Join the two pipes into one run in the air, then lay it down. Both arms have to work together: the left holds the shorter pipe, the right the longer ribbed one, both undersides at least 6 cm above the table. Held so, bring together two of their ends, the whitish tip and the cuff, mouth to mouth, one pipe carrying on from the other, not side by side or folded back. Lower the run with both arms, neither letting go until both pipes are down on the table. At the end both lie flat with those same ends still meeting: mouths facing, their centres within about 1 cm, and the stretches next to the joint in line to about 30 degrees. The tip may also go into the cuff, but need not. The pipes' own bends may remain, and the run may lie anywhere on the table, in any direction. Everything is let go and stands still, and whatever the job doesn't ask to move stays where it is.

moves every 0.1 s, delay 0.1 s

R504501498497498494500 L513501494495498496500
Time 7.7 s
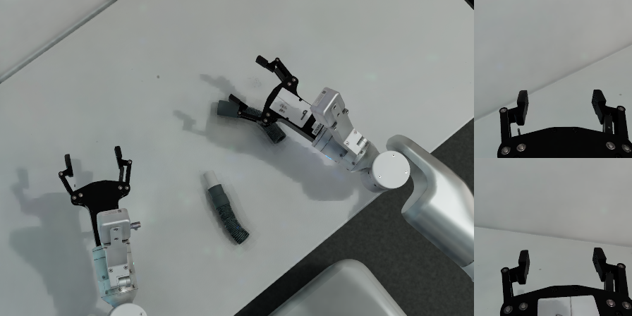C577 R503733342417492555555497583070e620742256 L445736311476496597594525524070e482738169

R508503496494496488500 L527502487489496493500
R507498498497497492500 L524499490493498495500
R507500498497497492500 L524501490493498495500
R509505496494496488500 L528507486489496492500
R509500497496496490500 L531502489492497493500
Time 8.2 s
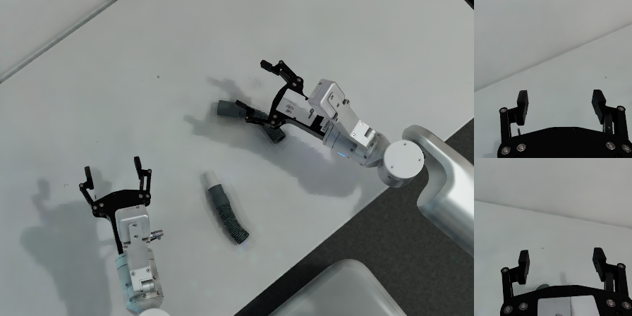C577 R506736340414511550550496587070e625740259 L454738305470514594594520527070e485740165

R508501498496496491500 L530504489492497493500
R509507497494496488500 L532508486489496492500
R508504498496497490500 L530505489491497492500
R507503498497496490500 L529506490492498492500
R508509497495495488500 L531510487490496492500
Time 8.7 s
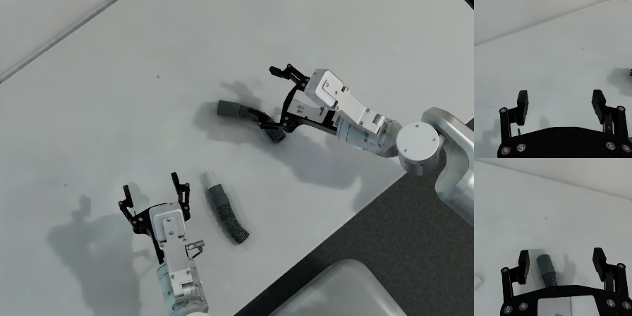C577 R510740338415533542543495590070e629736266 L468741299467534588594512531070e495743166

R507506499496496490500 L530509488491497493500
R507509498495497490500 L530510489491497492500
R508513496494496488500 L530514487489496492500
R507511498496496490500 L531512490491497492500
R508513499496496490500 L530513490491497492500e527501509
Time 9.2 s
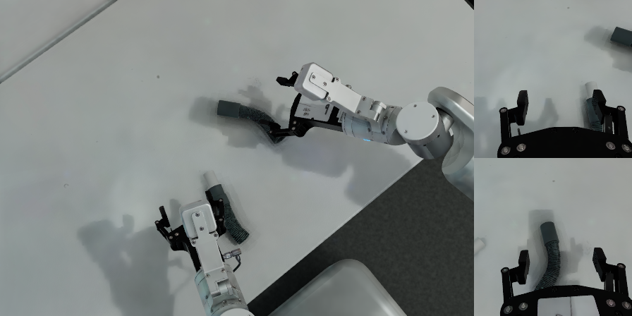C577 R514746336421552532536497593070e630732274 L481747293466552578593507535070e508746171

R508516497495496489500 L527514489491497493500e522500507
R506513499496497491500 L525512490492498494500
R504508499497498494500 L519509493494498495500
R504508499497498495500e503489513 L512507495496499498500
R503507499498498495500e503489513 L511507496496499498500
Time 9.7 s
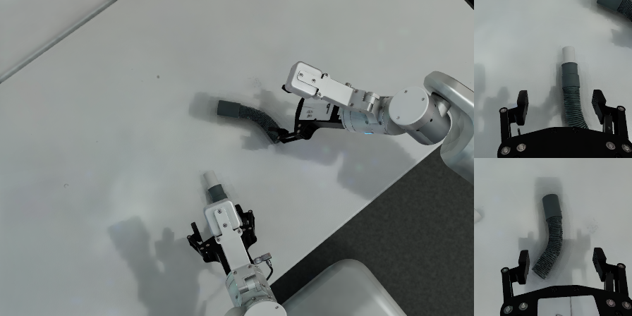C577 R518753335429567523530499596070e631727281 L493753287469567567592502540070e515746175

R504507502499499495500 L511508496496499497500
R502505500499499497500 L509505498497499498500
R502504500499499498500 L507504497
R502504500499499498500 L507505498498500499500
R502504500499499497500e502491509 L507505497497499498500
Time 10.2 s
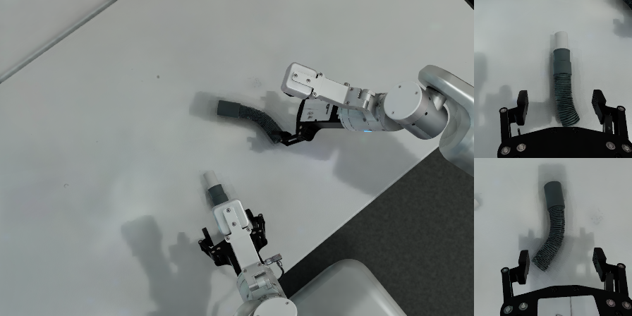C577 R519756334433572520527499596070e631724285 L498756286470572563591501542070e516746176

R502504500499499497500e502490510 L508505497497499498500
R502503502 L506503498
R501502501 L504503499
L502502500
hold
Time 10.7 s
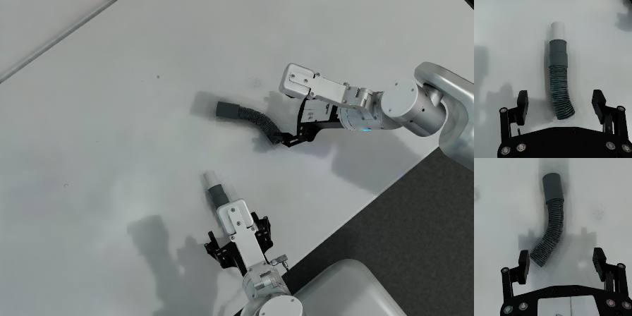C577 R520758334435574518526500596070e632722287 L500758285471574561590500543070e518746176

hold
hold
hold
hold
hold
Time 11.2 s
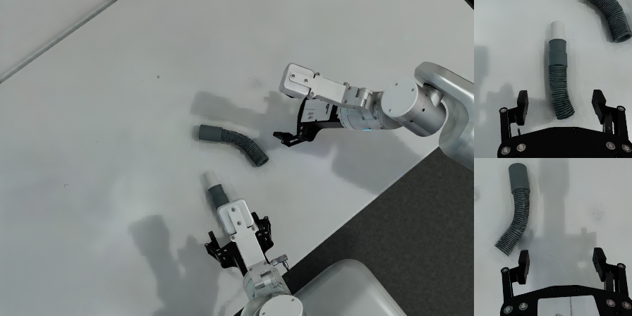C577 R520758334435574518526499596070e631722287 L500758285471574561590500543070e518746177

R487500492499499500500 L497504506
R474500484 L494509513
R479499487 L493506510
R478503489500498500500 L491508510
R473508490e481503507 L491511515e473499510
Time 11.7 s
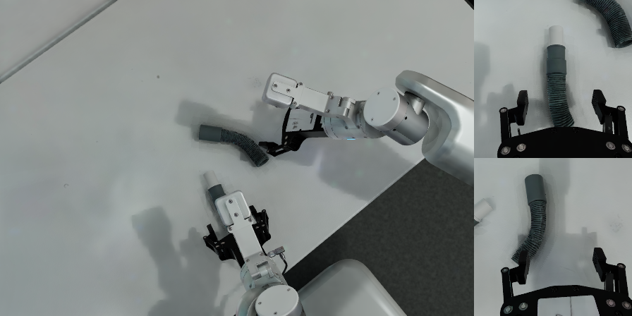C577 R513759330435574517525500597070e626725287 L499761288472574561591500542070e515746179

R472508488500498500500e482501507 L490511514e471499510
R477510494500498500486 L490509512500500502486
R481512498500498501486 L494509510500500500486
R484512500500499500491 L494508508500500500490
R487510500 L495506507e483497505
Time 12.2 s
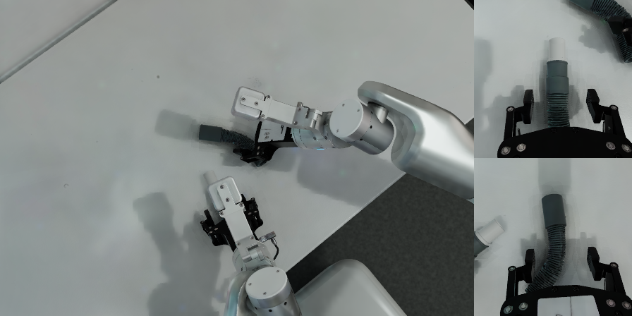C577 R502764327435574515523500597057e618726290 L496766294472574561590499543057e506745182

R489506500 L495505505e482497505
R492505500500499501492e497495506 L495503504500500502493
R493504501500499501492e498494507 L497503503500500501493
R496505503501500499495 L498503503500500500495
R495505502 L497502503
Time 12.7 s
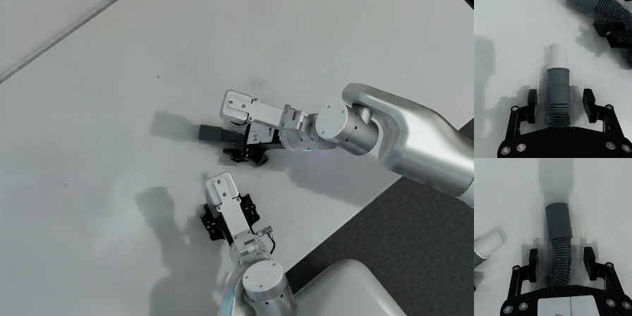C577 R497768327435574515522500598050e615726291 L495769297471574561590499543050e501745183

R494505501 L497502503e489497503
R494504501 L497502503e488497503
R496501500500500500460 L497501501499500501460
R498499500500500501460e501496504 L499500501500500501460
R499499500500500500463e502496504 L500499501500500500462
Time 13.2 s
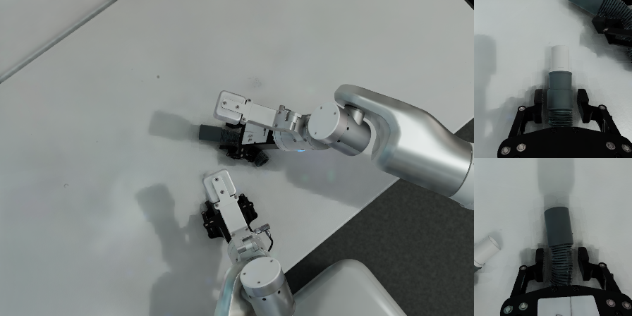C577 R495770327435574515522500597030e613726291 L494770297471574560590500543032e498744184

R501500501501499499478 L499499500500500500473
R500499501500500500479 L498499500500500500474
R500499501500500500479 L498499500500500500474
hold
hold
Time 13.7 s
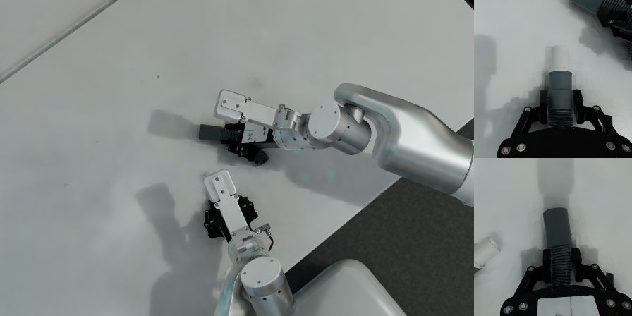C577 R495770328435574515522500597022e613724293 L494770298471574560590500543027e498744184

hold
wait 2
R500490499500495500490 L500489501500505500490
R501479499500490500490 L500479501500511500490
R502473504502486501490 L496473502501515501490
R502474503502483501490 L495475501501517501490
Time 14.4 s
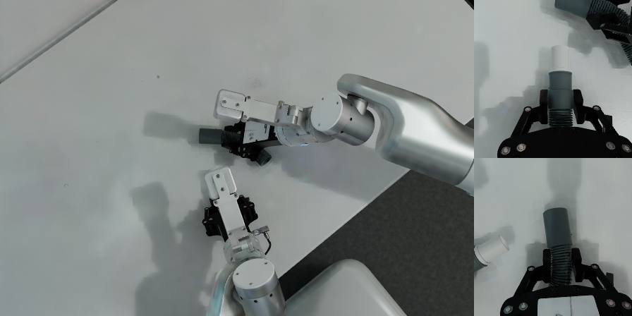C577 R495765326434574507512502599022e614720297 L495765298479575563595499532027e493742185

R504478504502482499490 L493477501501518501490e444477499
R504479504502482500490 L492479502501519501490e436469499
R505482504501482500490 L487481502501518503490
R507485503501482500490 L490484501500519502490
R506486503502482500490 L489487501500519502490e446451498
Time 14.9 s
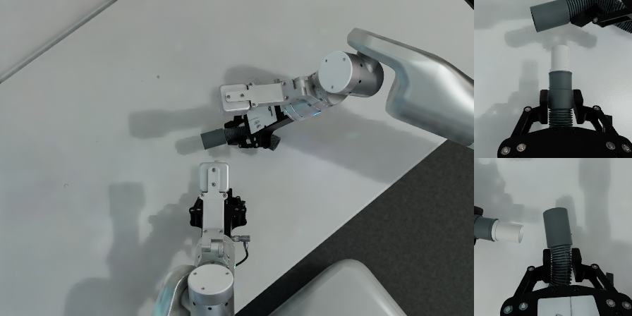C577 R497755324435574484477501597022e614706306 L494755298503574567600498498027e470730184

R507488502501483500490 L486489501500518503490e449445498
R506490501501483500490 L484491501500518503490
R506492501501482500490 L486493502500518502490
R505494500501483500490 L486496502500516502490
R505496501501485500490 L487497501500515502490e483465504
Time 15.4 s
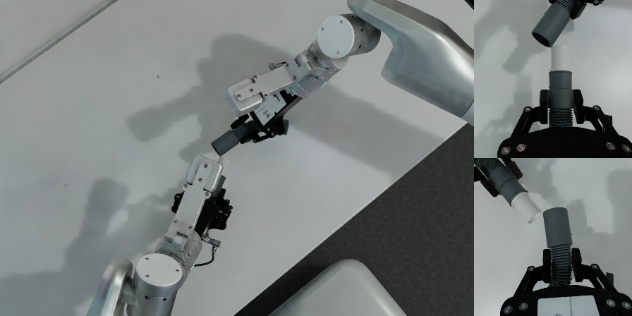C577 R501750324443574464446500584022e609699310 L491749298526574562593499463027e450708183

R504497500501489500490e489485506 L490499501500511502490e488472504
R504498500500489500490e488484506 L489499502500511502490
R507499500501486499490 L492500501500515501490
R504500500501489500490 L490501502500511501490
R500499501501495500490 L494501501499504501490
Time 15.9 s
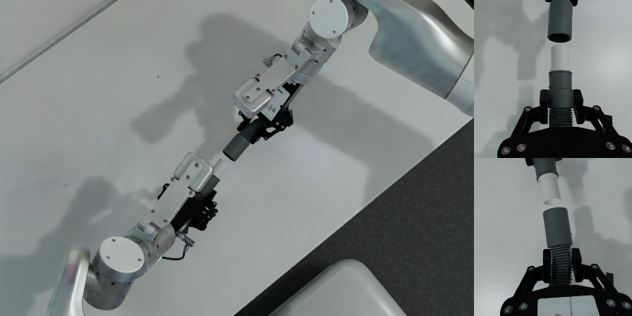C577 R504749323454574451428500569022e602693313 L487748299540574555581500442027e445696185

R500500501e498494502 L499501501
Re500494502
L500502500
L501502500
hold
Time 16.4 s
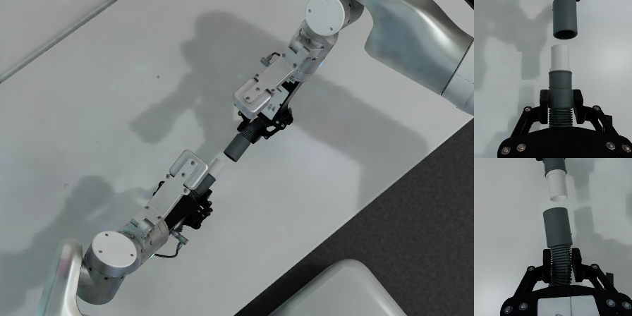C577 R504749323455575451426500567022e601691313 L486748299540574553580500440027e445694186

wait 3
R499501499 L501500500
R497500499 L503499500
R496500498 L503499501
R496500498e498490502 L504499502
R497500498e499487503 L503499503
R499500500 L502499503
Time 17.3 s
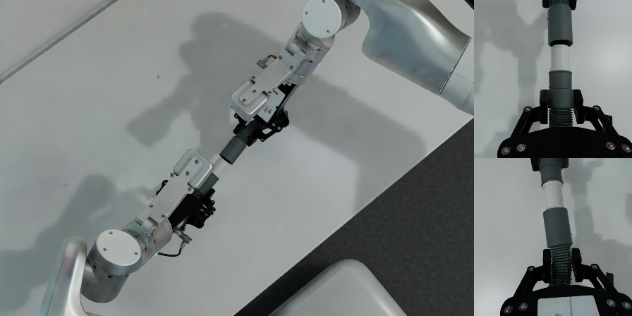C577 R503749322455574450426500567022e600690313 L487748299540575553580500440027e445694187

R499499499 L502499503
R498499498 L502499502
R498499498 L501499501
Re500493501
Re500493501
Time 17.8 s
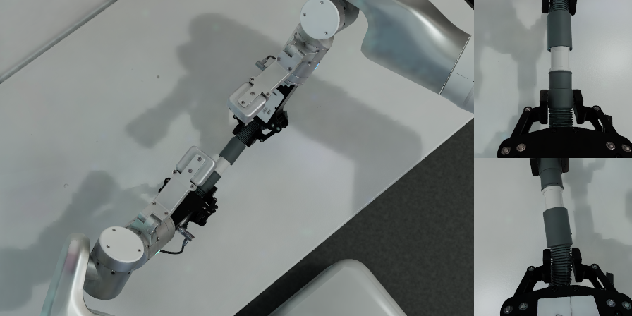C577 R502749321455574451426500567022e600688314 L488748300540575553580500440027e445695188

hold
hold
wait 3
R500515500 L500515500
R500529500 L500530500
R502527499 L500527498
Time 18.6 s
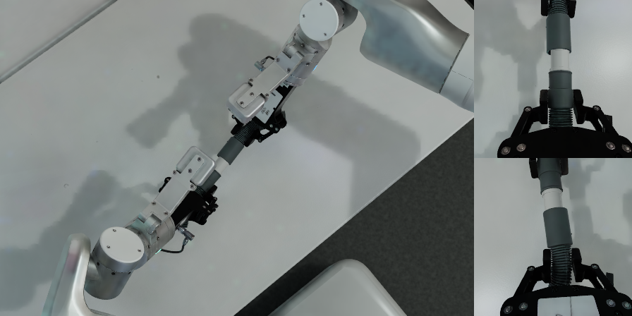C577 R502752322455574451426499567022e599688314 L488751301540574554580501440027e445696188

R502524498 L501523498
R500523500 L500522501
R501524498e493503499 L500525499
R500519499e493500500 L500520499
R501514501 L500515499
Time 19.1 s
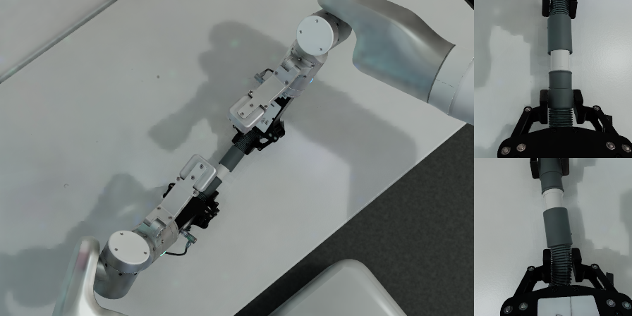C577 R502762321455574450426500567022e597692313 L488762301540574554580500440027e447700189

R500511501 L500512499
R500510499 L499510500
R500510498 L500510499
R500509499 L500509499
R501510499 L500509499
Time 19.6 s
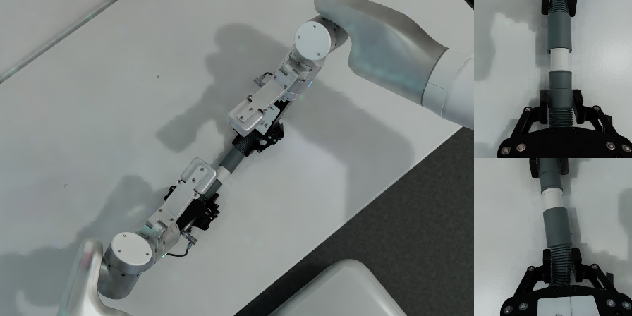C577 R502768322455574451426500567022e594693312 L488768301540574553580500440027e448702189

R500510500e495497500 L500509500
R500507499e495495501 L500507500
R501502501 L500504499
R501502501 L499502499
R501502501 L499502499
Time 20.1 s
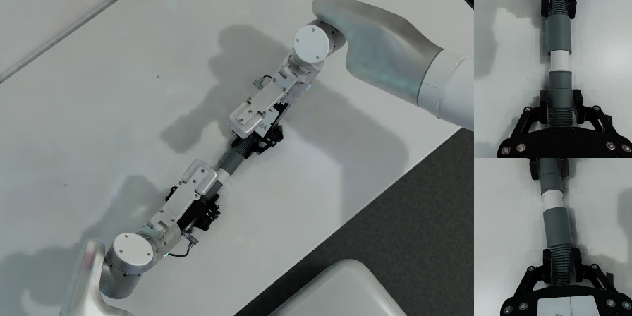C577 R502770321455574450426500567022e593692312 L488770301540574553580500440027e448703189

R501502501 L499502499
R501502500 L499502499
R501502500 L499502499
R501502500 L499502499
R501502500
R501502500
R501502500
R501502500500500500524 L500501499500500500519
R501502500500500500524 L500501499500500500519
R501501500500500500520 L500501499500500500516
R500499500499500500505 L500498501
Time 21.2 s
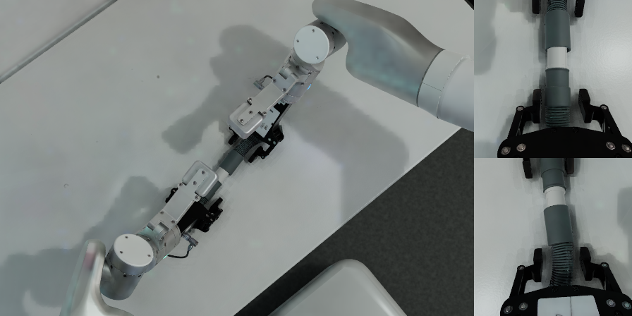C577 R502771322455575451426500567043e593692312 L488771300540575553580500440042e448703189

L500498501
R499499499 L500498502
R499499499 L500498502
R501489501500500500515 L499488499500500500516
R504480504500500500515 L497479496500500500516
